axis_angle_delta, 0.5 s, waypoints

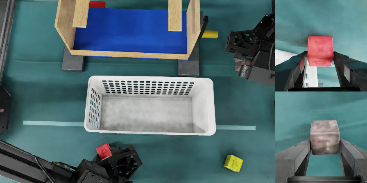R 155 -285 46, -2 -2 -100, 26 97 -2, 32. L -107 92 30, 43 24 -87, -50 87 0, 32. Camera -130 2 690, 29 2 -96, 2 -100 -1

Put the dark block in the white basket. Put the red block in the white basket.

right position: 0.5 0.6 7.9; rotation: 0.61 -0.79 0.10 2.2; gripper: 0.0
left position: 0.0 0.2 -0.4; rotation: 0.89 -0.44 -0.05 0.6; gripper: 0.1
